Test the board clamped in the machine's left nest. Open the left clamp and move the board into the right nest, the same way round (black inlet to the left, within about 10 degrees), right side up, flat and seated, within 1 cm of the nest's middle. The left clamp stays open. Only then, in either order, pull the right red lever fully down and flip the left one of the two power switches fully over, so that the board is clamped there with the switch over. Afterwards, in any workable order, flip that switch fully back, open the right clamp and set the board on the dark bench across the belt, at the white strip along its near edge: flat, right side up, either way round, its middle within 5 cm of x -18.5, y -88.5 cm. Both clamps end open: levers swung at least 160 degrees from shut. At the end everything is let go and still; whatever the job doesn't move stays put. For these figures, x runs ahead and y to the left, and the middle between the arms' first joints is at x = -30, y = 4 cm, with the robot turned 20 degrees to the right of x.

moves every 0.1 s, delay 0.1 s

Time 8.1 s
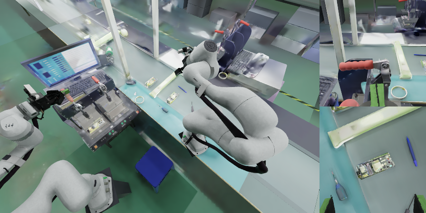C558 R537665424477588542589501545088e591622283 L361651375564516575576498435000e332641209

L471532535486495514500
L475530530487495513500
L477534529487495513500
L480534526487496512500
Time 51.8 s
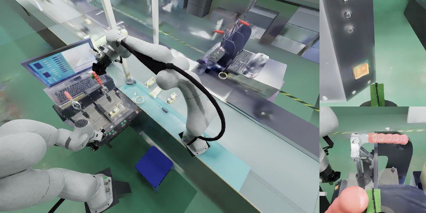C558 R385659407439536430425500566000e518621378 L371758315486598483573499431000e384595266

R532491462496503505500
R530495463497504504500
R528500465498504504500
R525503466498504504500
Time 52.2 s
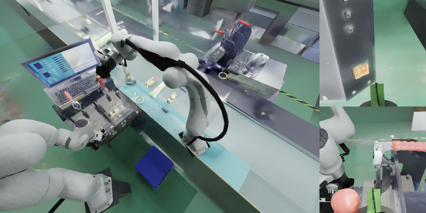C558 R396658396439532428424501565000e527611371 L371758315486598483573499432000e384595266

R523508468498505504500
R522512471498505503500
R523518478499505503500
R524521483499505503500
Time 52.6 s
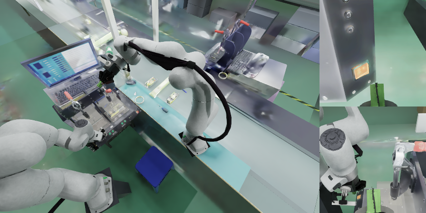C558 R402661386439531427423502564000e532605365 L371758315486598483573499432000e384595266

R521523488499506503500
R519524491500506503500
R516526494500506504500
R514526496500506504500
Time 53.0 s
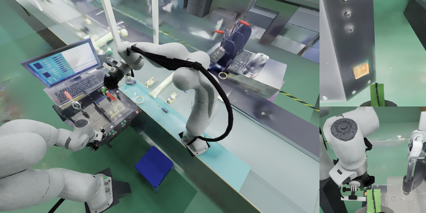C558 R407667382439531427423502564000e535603363 L371758315486598483573499432000e384595266

R511527498500506504500
R509527500500506503500
R506526503500506503500
R503525505500505503500
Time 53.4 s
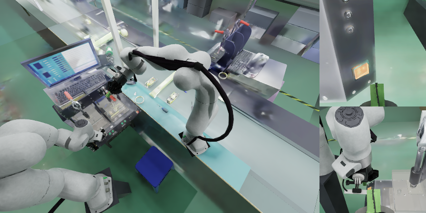C558 R411676379439531427424502565000e536602362 L371758315486598483573499431000e384595266

R500524507500505503500
R497525509500505503500
R494524510499505503500
R493523511499505503500
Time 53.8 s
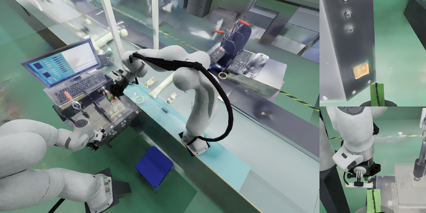C558 R413682378439531427424501565000e535603363 L371758315486598483573499431000e384595266

R493517511499505503500
R492514511500505503500
R492512512500505503500
R492512512500505503500
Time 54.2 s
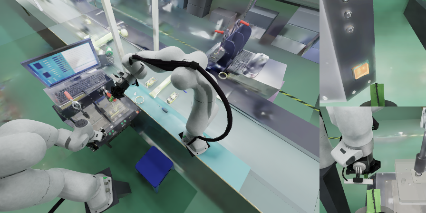C558 R412687378439531427424502565000e533604364 L371758315486598483573499431000e384595266

R492512512500505503500
R492515513500505503500
R491517514500505503500
R491520515500505502500
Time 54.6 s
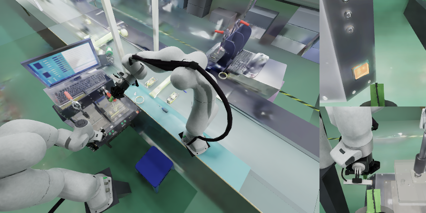C558 R412687378439530427424501565000e533604365 L371758315486598483573499431000e384595266

R492520515501505502500
R493520516501505502500
R493519516501505502500
R493519516501505501500
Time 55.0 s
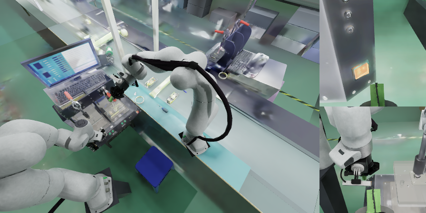C558 R411687378438529427424501565000e533605365 L371758315486598483573499431000e384595266

R493519516501505501500
R493519516501505501500
R493519516501505501500
R493519516501505501500
R493519516501505501500 L500503500
R493519516501505501500 L500506500
R493519516501505501500 L500509499
R493519516501505501500 L500512498
R493519516501505501500 L499514498
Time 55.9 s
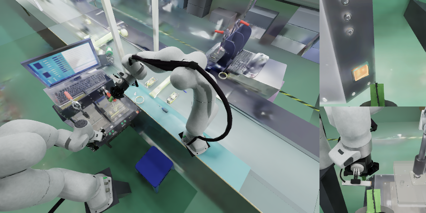C558 R411687378438529427424501565000e533605365 L371759316487598485573499431000e384596267

R493519516501505501500 L498516498
R493519516501505501500 L497517498
R493519516501505501500 L497518498
R493519516501505501500 L496515499
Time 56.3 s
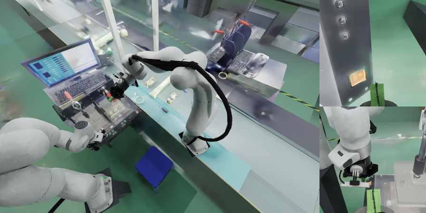C558 R411687378438529427424501565000e533605365 L372761315488598485572498431000e385596270

R493519516501505501500 L496512499
R493519516501505501500 L495510501
R493519516501505501500 L494509504
R493519516501505501500 L493509505
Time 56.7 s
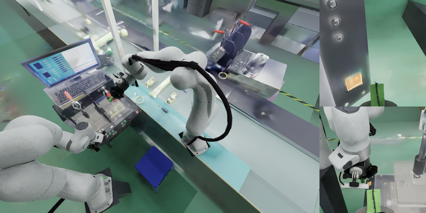C558 R411687378438529427424501565000e533605365 L372763314488598485572498431000e385597273

R493519516501505501500 L492510505
R493519516501505501500 L492511505
R493519516501505501500 L492511505
R493519516501505501500 L491511505
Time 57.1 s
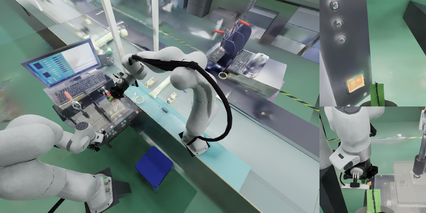C558 R411687378438529427424501565000e533605365 L372764315488598485572498431000e386597275

R493519516501505501500 L491511506
R493519516501505501500 L491511506
R493519516501505501500 L492511506
R493519516501505501500 L492512505
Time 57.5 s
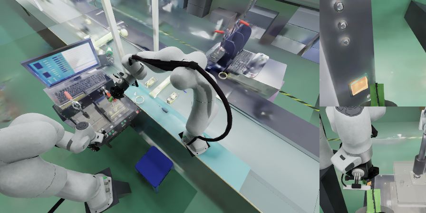C558 R411687378438529427424501565000e533605365 L371764316488598485572499431000e386598277

R493519516501505501500 L492512505
R493519516501505501500 L492512505
R494519516501505501500 L492512505
R493519516501505501500 L492512505
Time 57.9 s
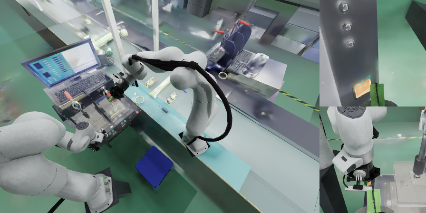C558 R411687378438529427424501565000e533605365 L370766316488598485573499431000e387599280

R494519516501505501500 L492512505
R493519516501505501500 L492512506
R494519516501505501500 L492512506
R494519516501505501500 L491512507
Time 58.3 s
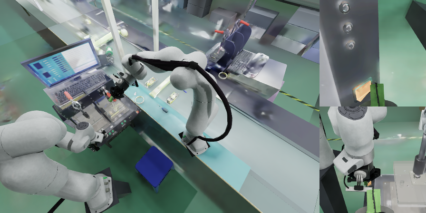C558 R411687378438529427424501565000e533605365 L370766316488598485573499431000e387599281

R494519516501505501500 L490513508
R494519516501505501500 L500500500500500500500
R494519516501505501500
R493519516501505501500
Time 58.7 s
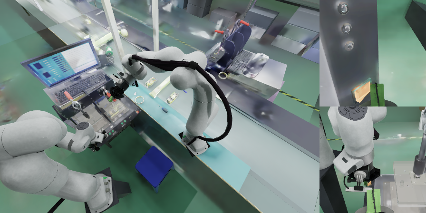C558 R411687378438529427424501565000e533605365 L370767316488598485573498431000e387599281

R494519516501505501500
R494519516501505501500 L500500500
R494519516501505501500 L499501501
R494519516501505501500
R493519516501505501500
R494519516501505501500 L501499499
R494519516501505501500 L502496498
R494519516501505501500 L503491497
R494519516501505501500 L505485496
R494519516501505501500 L504480497
R494519516501505501500 L503477498
R494519516501505501500 L503481499
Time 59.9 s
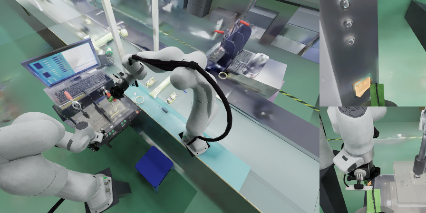C558 R411687378438529427424501565000e533605365 L370765316488598485573498432000e386598278

R494519516501505501500 L504486498
R494519516501505501500 L504492497
R494519516501505501500 L503496496
R494519516501505501500 L502498496
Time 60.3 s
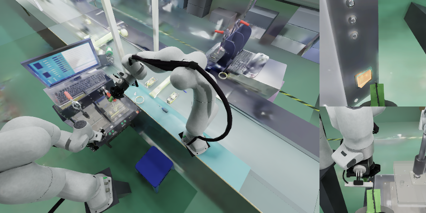C558 R411687378438529427424501565000e533605365 L370761316489598486574499432000e385596271

R494519516501505501500 L501498497
R494519516501505501500 L501497498
R494519516501505501500 L501497499
R494519516501505501500 L501498500
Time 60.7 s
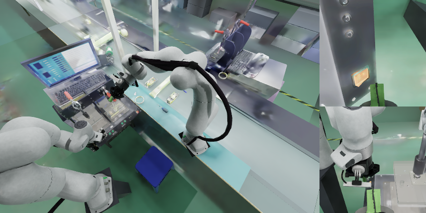C558 R411687378438529427424501565000e533605365 L371761315488598484572498431000e385596270

R494519516501505501500
R494519516501505501500
R494519516501505501500
R494519516501505501500
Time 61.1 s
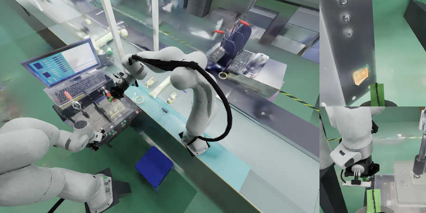C558 R411687378438529427424501565000e533605365 L371760316488598485572498431000e384596269

R494519516501505501500
R494519516501505501500
R494519516501505501500
R494519516501505501500 L498501502
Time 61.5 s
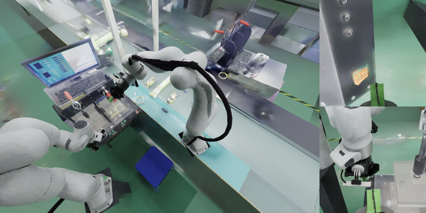C558 R411687378438529427424501565000e533605365 L371760315488598485573498431000e384596269

R494519516501505501500 L496502504
R494519516501505501500 L494503505
R494519516501505501500 L492504507
R494519516501505501500 L492504507
R494519516501505501500 L493504507
R494519516501505501500 L493505507
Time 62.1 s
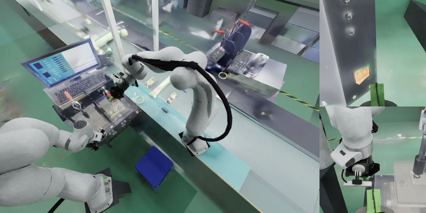C558 R411687378438529427424501565000e533605365 L370760316488598485573499432000e384596269

R494519516501505501500 L492507507
R494519516501505501500 L492508507
R494519516501505501500 L493510505
R494519516501505501500 L494510504
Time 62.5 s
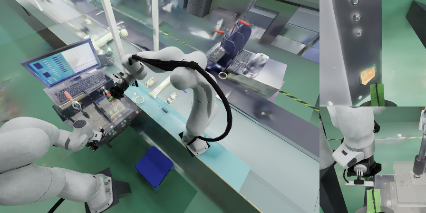C558 R411687378438529427424501565000e533605365 L369760317488598486573499431000e384596271

R494519516501505501500 L494510503
R494519516501505501500 L494510503
R494519516501505501500 L495510503
R494519516501505501500 L495510503
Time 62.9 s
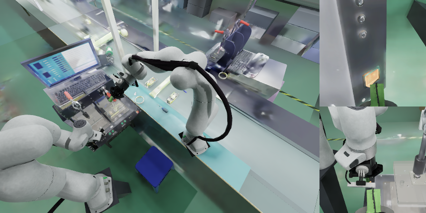C558 R411687378438529427424501565000e533605365 L368762318488598486573499431000e385597273

R494519516501505501500 L495510503
R494519516501505501500 L495510503
R494519516501505501500 L495510504
R494519516501505501500 L495510503
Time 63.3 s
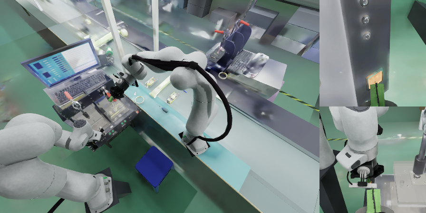C558 R411687378438529427424501565000e533605365 L367762319488598486573499431000e385597275

R494519516501505501500 L495511503
R494519516501505501500 L495511503
R494519516501505501500 L500500500500500500500
R494519516501505501500
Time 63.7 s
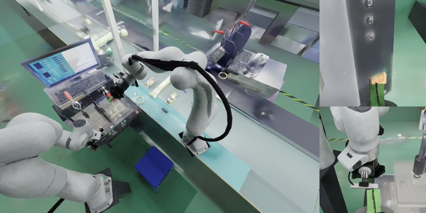C558 R411687378438529427424501565000e533605365 L367763319488598486573499431000e386598276

R494519516501505501500
R494519516501505501500
R494519516501505501500 L500499501
R494519516501505501500 L498499502
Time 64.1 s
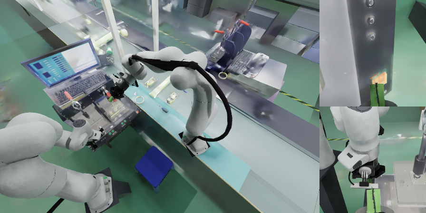C558 R411687378438529427424501565000e533605365 L367763319488598486573499431000e386598276

R494519516501505501500 L497498502
R494519516501505501500 L496498503
R494519516501505501500 L496497504
R494519516501505501500 L496497504
R494519516501505501500 L496497503
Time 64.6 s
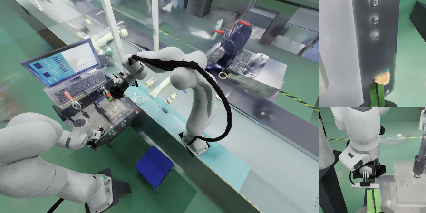C558 R411687378438529427424501565000e533605365 L366762320487598486573500432000e386598276

R494519516501505501500 L497497502
R494519516501505501500 L498495501
R494519516501505501500 L500493499
R494519516501505501500 L503491496
R494519516501505501500 L506489494
R494519516501505501500 L509488493
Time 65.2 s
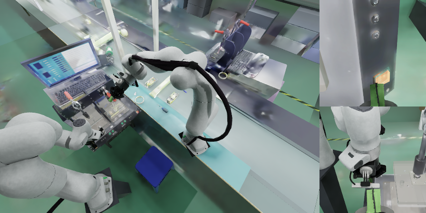C558 R411687378438529427424501565000e533605365 L366762320487598485573499431000e385597275

R494519516501505501500 L509489493
R494519516501505501500 L510490492
R494519516501505501500 L511491490
R494519516501505501500 L511491490
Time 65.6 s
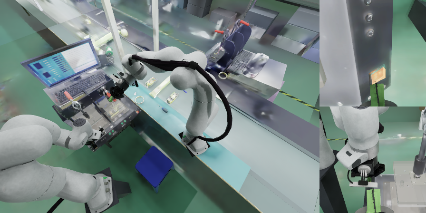C558 R411687378438529427424501565000e533605365 L367760319487598485572499431000e385597272

R494519516501505501500 L512491489
R494519516501505501500 L510491491
R494519516501505501500 L509492493
R494519516501505501500 L507494495
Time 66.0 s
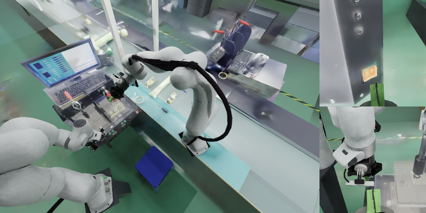C558 R411687378438529427424501565000e533605365 L369759317487598485572499431000e384596269

R494519516501505501500 L505495496
R494519516501505501500 L504495496
R494519516501505501500 L504496496
R494519516501505501500 L504496497
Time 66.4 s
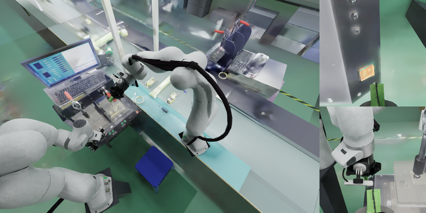C558 R411687378438529427424501565000e533605365 L370759317487598485572499431000e384596267

R494519516501505501500 L503496498
R494519516501505501500 L502497499
R494519516501505501500
R494519516501505501500
